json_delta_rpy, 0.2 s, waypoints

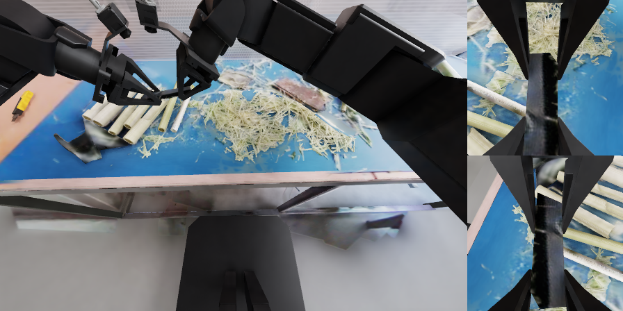R 506 147 116, -19 64 -75, 96 29 1, 31. L 489 208 114, 20 -65 -73, -96 -28 -1, 29. Base. Camera 219 26 305, 50 0 -86, 0 -100 -1

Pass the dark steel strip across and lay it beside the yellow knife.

{"right": {"position": {"x": -0.1, "y": 0.3, "z": 0.2}, "rotation": {"roll": -0.1, "pitch": 0.3, "yaw": 0.4}, "grip": 0.52}, "left": {"position": {"x": -0.5, "y": -2.2, "z": -1.8}, "rotation": {"roll": 0.0, "pitch": -0.1, "yaw": -0.1}, "grip": 0.00}}
